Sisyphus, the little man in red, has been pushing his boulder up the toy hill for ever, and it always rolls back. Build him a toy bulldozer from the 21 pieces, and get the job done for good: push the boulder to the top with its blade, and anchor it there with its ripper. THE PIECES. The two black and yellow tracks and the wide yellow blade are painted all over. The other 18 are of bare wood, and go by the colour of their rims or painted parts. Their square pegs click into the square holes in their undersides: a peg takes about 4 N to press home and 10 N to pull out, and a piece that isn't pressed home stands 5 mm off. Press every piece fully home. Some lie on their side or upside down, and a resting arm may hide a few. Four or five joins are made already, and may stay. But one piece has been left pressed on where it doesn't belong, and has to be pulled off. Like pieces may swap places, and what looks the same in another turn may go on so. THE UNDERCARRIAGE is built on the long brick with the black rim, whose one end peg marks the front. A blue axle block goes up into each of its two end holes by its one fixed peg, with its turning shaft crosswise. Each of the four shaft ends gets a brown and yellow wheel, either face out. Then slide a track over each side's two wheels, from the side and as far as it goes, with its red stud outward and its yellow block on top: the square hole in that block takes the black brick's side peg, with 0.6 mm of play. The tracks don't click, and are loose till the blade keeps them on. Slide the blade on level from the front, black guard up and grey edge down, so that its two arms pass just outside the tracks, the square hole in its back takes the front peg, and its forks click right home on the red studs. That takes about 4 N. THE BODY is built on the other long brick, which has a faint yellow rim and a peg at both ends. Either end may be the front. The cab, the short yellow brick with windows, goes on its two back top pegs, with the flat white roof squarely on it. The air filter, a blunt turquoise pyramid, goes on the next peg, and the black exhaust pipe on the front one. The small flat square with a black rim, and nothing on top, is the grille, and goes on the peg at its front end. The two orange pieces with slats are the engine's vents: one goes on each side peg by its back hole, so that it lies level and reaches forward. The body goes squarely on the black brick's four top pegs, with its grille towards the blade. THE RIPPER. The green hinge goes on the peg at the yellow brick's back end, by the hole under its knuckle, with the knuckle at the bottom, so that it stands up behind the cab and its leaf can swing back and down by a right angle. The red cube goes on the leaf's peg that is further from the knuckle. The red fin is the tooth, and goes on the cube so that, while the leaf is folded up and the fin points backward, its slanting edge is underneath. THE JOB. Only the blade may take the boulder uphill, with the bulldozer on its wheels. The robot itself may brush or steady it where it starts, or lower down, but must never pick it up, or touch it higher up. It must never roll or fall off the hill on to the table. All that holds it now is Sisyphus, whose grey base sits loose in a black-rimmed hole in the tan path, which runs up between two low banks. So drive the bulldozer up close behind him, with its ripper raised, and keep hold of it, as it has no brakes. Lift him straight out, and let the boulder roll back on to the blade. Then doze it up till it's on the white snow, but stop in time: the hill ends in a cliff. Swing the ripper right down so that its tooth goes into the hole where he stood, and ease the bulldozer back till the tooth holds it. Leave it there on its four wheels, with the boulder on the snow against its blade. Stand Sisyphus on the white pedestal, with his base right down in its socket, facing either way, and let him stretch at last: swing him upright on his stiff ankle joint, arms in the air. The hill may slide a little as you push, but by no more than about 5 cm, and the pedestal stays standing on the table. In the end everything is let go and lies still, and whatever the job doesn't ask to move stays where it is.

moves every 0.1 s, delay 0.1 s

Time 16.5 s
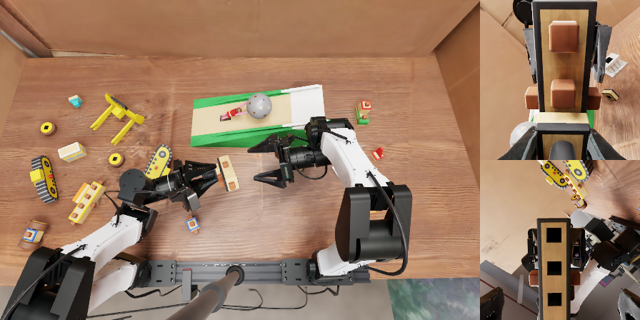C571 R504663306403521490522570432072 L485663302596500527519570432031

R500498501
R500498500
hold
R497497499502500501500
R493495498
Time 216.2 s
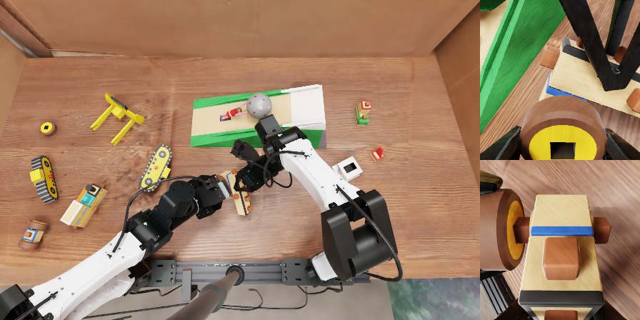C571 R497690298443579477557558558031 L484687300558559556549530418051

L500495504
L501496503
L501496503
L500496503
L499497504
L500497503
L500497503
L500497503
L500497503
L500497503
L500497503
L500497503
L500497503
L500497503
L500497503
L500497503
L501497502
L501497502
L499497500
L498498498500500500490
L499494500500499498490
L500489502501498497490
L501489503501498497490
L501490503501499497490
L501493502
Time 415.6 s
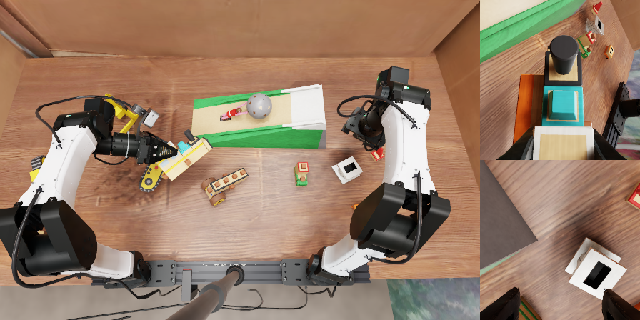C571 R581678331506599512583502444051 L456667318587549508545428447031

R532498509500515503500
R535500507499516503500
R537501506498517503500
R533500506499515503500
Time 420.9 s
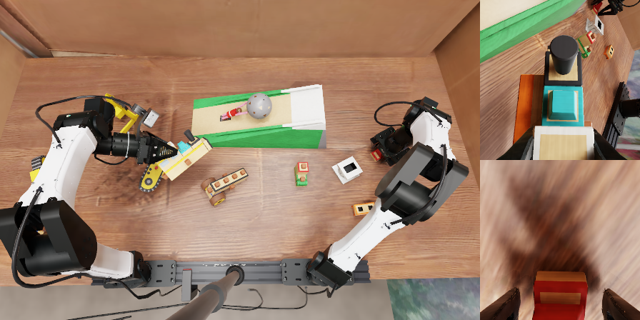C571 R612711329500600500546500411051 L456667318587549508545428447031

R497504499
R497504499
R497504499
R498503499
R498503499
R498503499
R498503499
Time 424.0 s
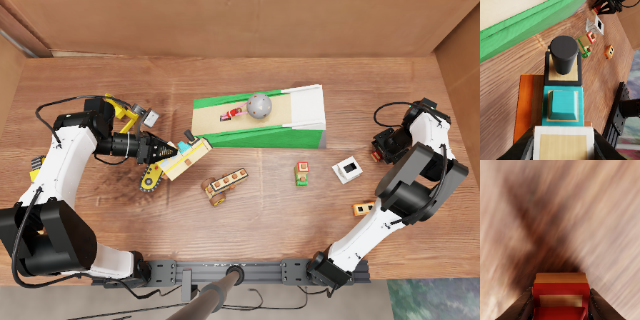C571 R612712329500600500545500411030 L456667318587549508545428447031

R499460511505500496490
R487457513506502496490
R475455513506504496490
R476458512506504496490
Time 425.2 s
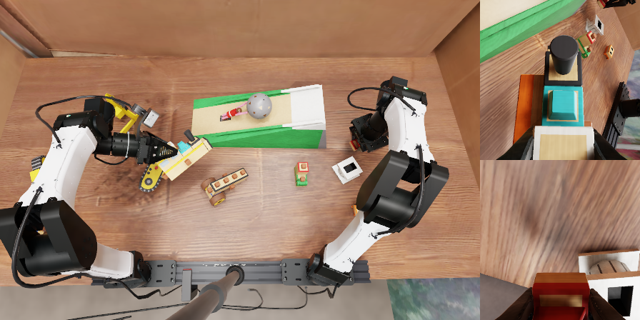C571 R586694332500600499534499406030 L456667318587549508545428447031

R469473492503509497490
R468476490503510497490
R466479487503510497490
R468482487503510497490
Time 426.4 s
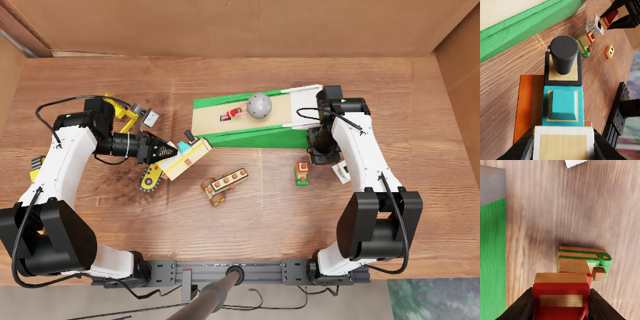C571 R551688319502600497511497401030 L456667318587549508545428447031

R488499489505508498490
R492497492504506498490
R496497494504504498490
R498498498505503498490
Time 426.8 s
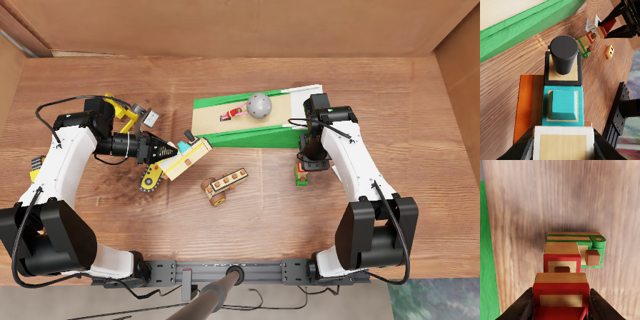C571 R547690316502600497504497400030 L456667318587549508545428447031

R500500498504502498490
R500499499504501498490
R501499499504500498490
R501499499503499498490
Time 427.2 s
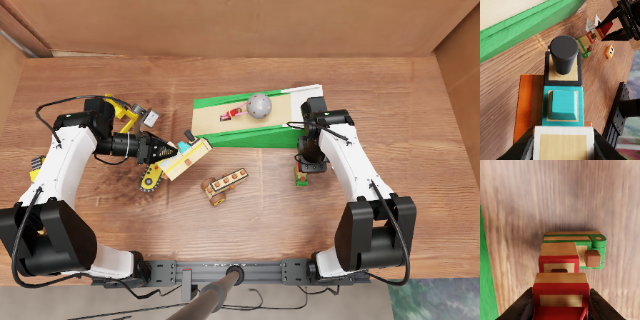C571 R546692315502600498501498400030 L456667318587549508545428447031

R501499498501499498490
R501497500
R501497500502499498490
R501497500502499498490
R501497500502499498490
R501497500502499498490
R501497500
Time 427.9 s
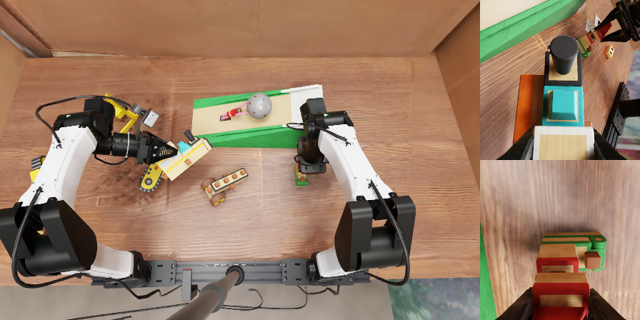C571 R546693315503600497501497400030 L456667318587549508545428447031

R501497500
R501497500
R501497500
R501497500
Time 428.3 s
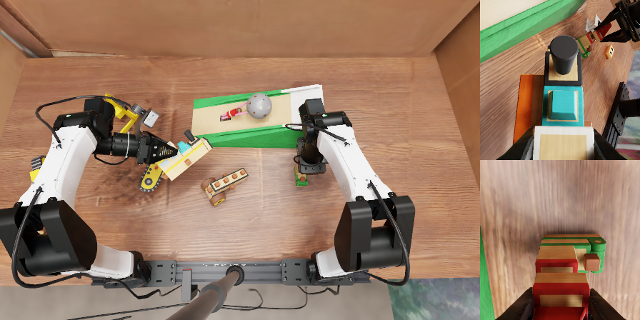C571 R546693315504600497502497400030 L456667318587549508545428447031

R500497500
R500496501
R500496501
R499496503
R497496505
R498497504
R498497504
R499498504
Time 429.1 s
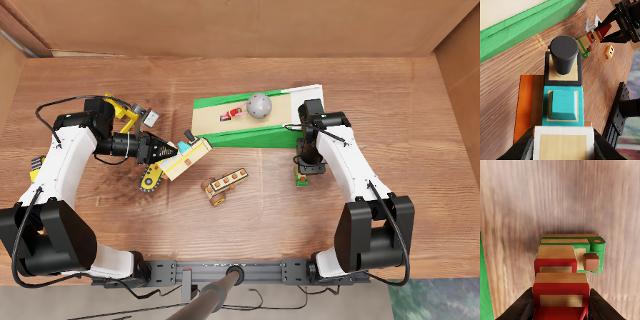C571 R546693314505600498502497400030 L456667318587549508545428447031

R499499503
R499500503500500500490
R499501502
R500500502
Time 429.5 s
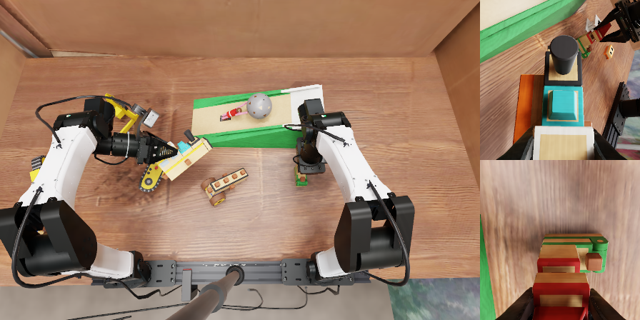C571 R546693315505600498502498400030 L456667318587549508545428447031

R501501502
R501501500
R501501498
R499501498
R498501499
R498500501
R498500503
R500501504
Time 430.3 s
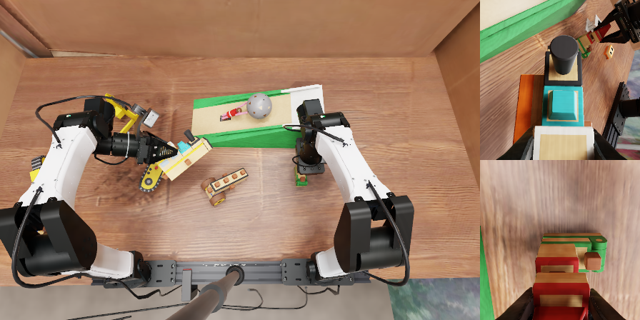C571 R545693315505600498502498400030 L456667318587549508545428447031

R502501504
R502501503
R502501501
R501501501
R500501501
hold
hold
hold
hold
R501501502
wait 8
R500498504
R501495505501500500490
R501497503
R501497501
R501498502500500500490
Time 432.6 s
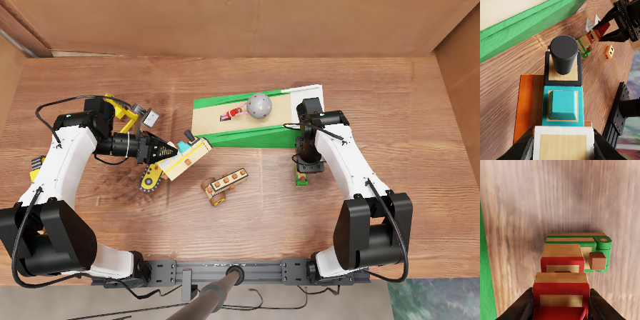C571 R545693316505600498502498400030 L456667318587549508545428447031

R501499502
R502499502
R504500500
R504500497
R503500493
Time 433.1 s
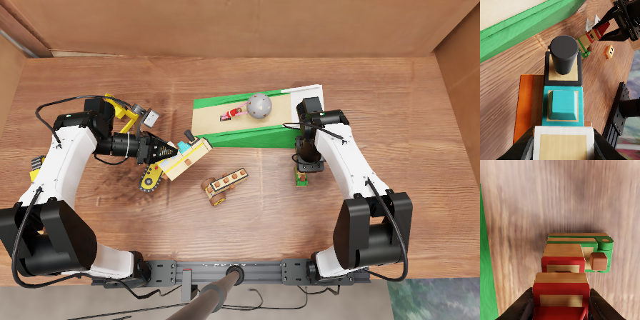C571 R545693316505600498502498400030 L456667318587549508545428447031

R501500494
R499500494
R499500498
R499500501
R502500502
R504500503
R504500499
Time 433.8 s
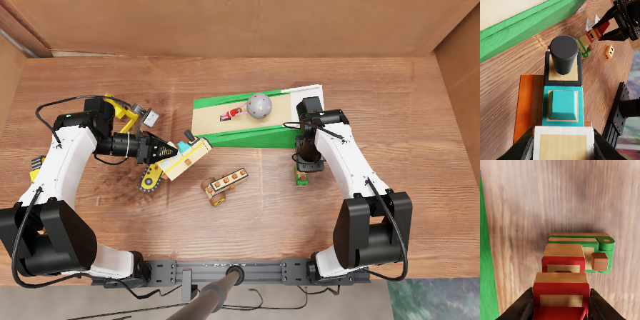C571 R545693317505600499502498400030 L456667318587549508545428447031

R504501495
R502501493
R501501493
R501501494
R500501495
R501501496
R502501497
R502501496
R502502495
R502502495
R502501495
R502502495
R502502495
R502501495
R502502495
R502502495
R502501495
R502501495
R502502495
R502502496
R502501495
R502502495
R503499496
R504496496500500500490
R504497496
R504499495
R504500495499500500490
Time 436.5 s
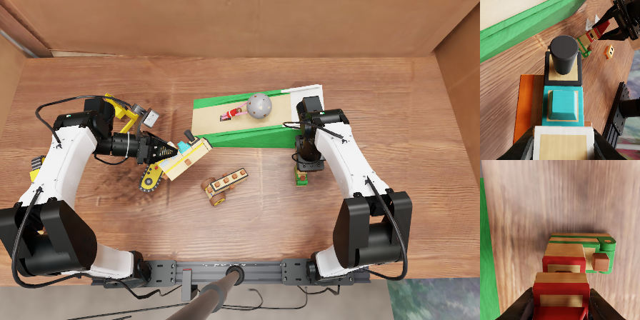C571 R545693317505600499503498400030 L456667318587549508545428447031

R504501496
R505501496
R507501495
R507500491
R506500486
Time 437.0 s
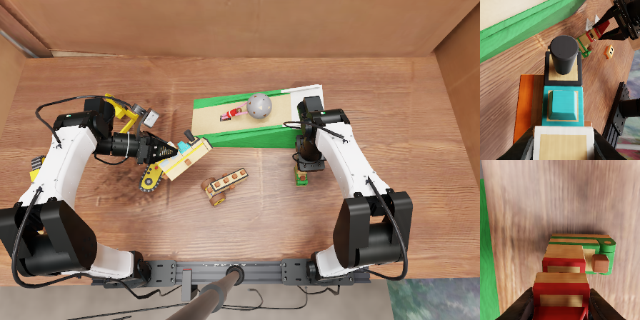C571 R546693317505600499503498400030 L456667318587549508545428447031

R501501487
R498498491
R497495501
R499495506
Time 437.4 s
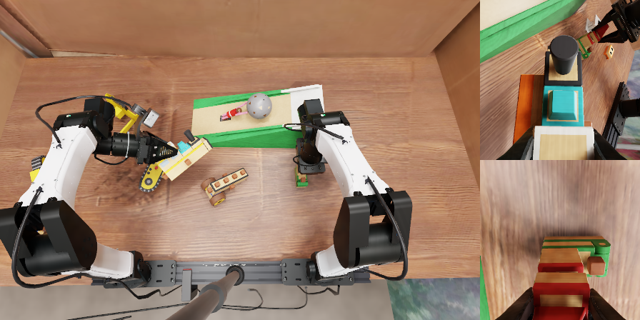C571 R546695315505600496503496400030 L456667318587549508545428447031

R501495506
R504495507
R505495500
R504495495
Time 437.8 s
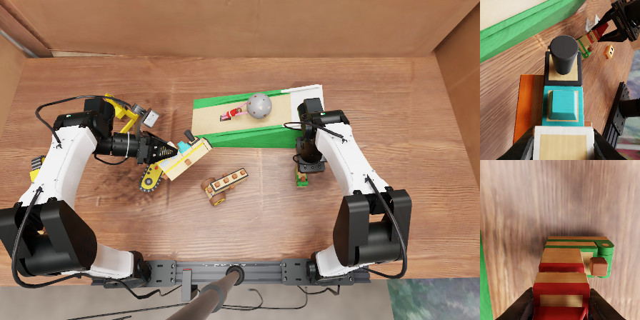C571 R546695316505600496503496400030 L456667318587549508545428447031

R503495494
R501495492
R500495495
R499495498
R500496500
R502496502
R503496501
R503495499
R502495498
R501496497
R501496497
R501496498
R501496498
R501496498
R501496498
R501496498
R501496498
R501496498
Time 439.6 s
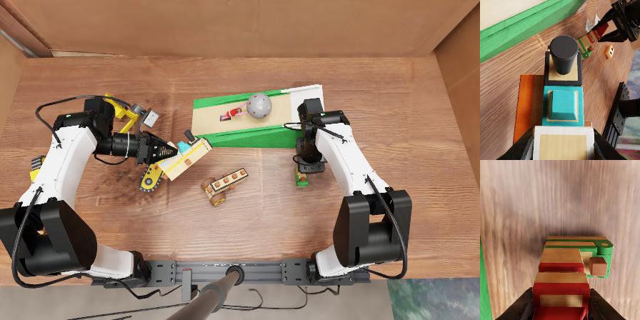C571 R546695315505600496503496400030 L456667318587549508545428447031

R501497499
R501498499
R501499499
hold
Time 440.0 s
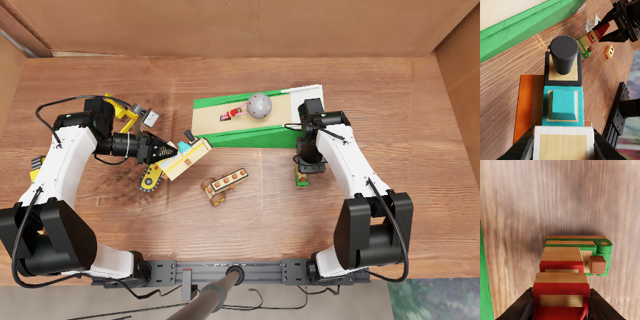C571 R546694315505600497503497400030 L456667318587549508545428447031

hold
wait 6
R500503498498501501490
R500506496
R500509495497501501490
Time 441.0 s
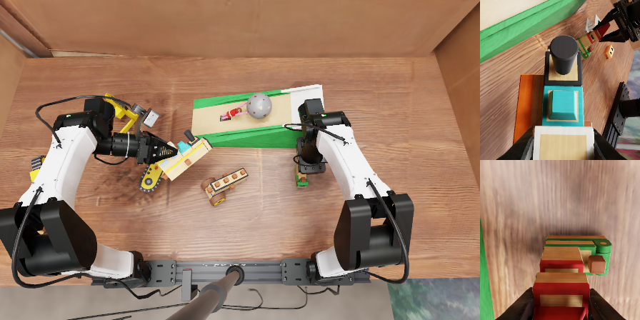C571 R546694315505600497503497400030 L456667318587549508545428447031

R500511495496501502490
R499511495496501502490
R499513494495500503490
R499516492494500501490
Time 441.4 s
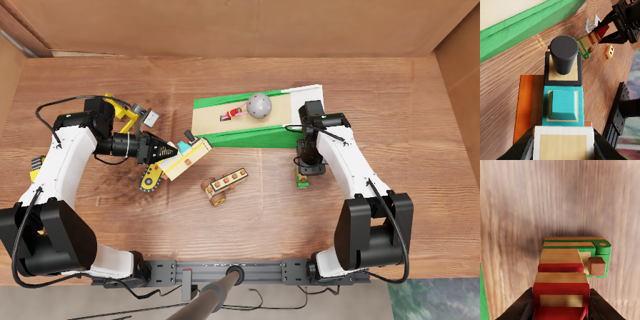C571 R546695314504600497503497400030 L456667318587549508545428447031

R500518491493500499490
R500517491491500501490
R500516491490500503490
R500515493493500505490
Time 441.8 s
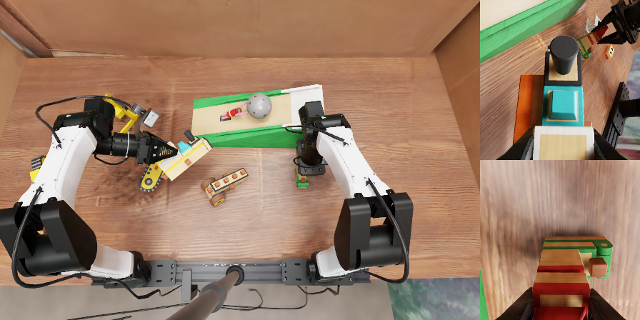C571 R546696314504600497502497400030 L456667318587549508545428447031

R500515493496500506490
R499515493497500502490
R498514491498500498490
R498514492495500498490
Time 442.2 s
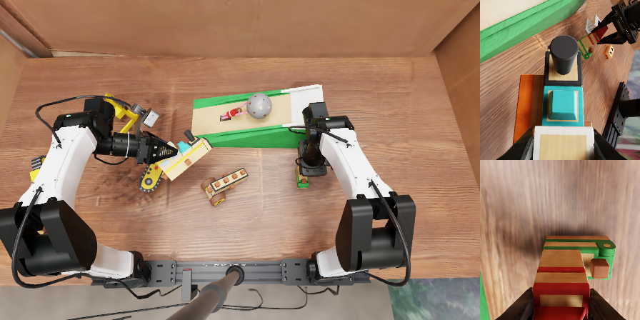C571 R547696314501600498502498400030 L456667318587549508545428447031

R500514492492500499490
R500508498495500499490
R499502505499500499490
R499501506
R499499507500500499490
R499499508
R499499507
R499499507
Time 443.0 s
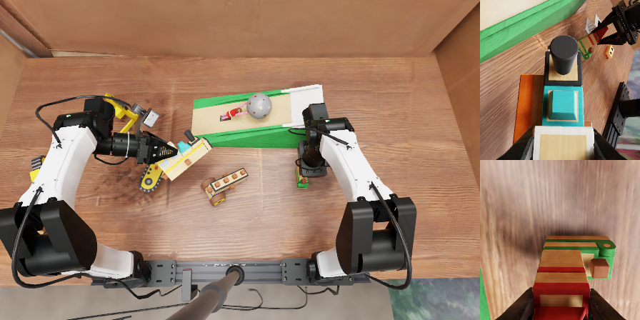C571 R547696314501600499502499400030 L456667318587549508545428447031

R498499507
R497499507
R497499507
R498500505
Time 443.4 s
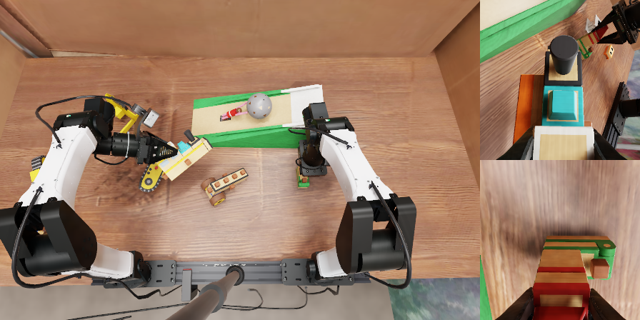C571 R547696315502600499502499400030 L456667318587549508545428447031

R498500503
R498500501
R498500501
R498500500
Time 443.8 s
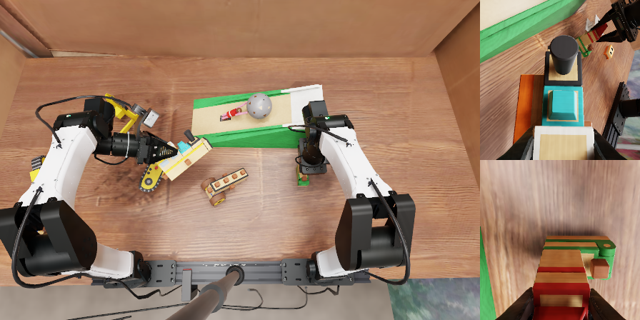C571 R547696316502600499502499400030 L456667318587549508545428447031

hold
hold
hold
R498500500
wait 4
R500500500500500500514
R500500500500500500513
R500500500500500500512
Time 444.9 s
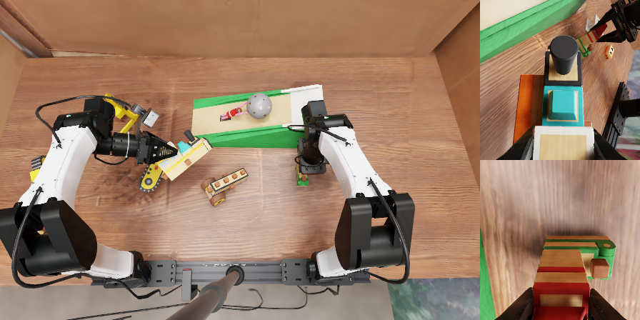C571 R547696316502600499502499400036 L456667318587549508545428447031

hold
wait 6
R499493504502500501500
R499486507504500501500
R499479509505500501500
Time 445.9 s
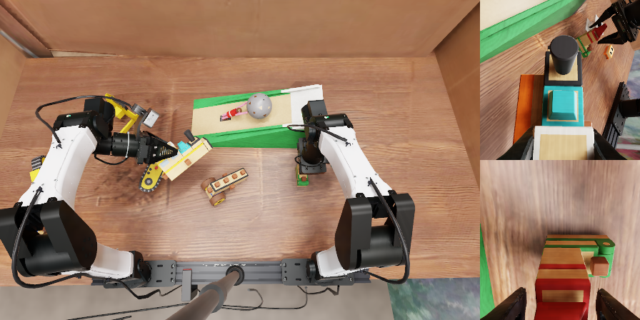C571 R547695316502600499502499400043 L456667318587549508545428447031

R499476508505500501500
R499474505505500501500
R499472503505500500500
R500469501505500500500
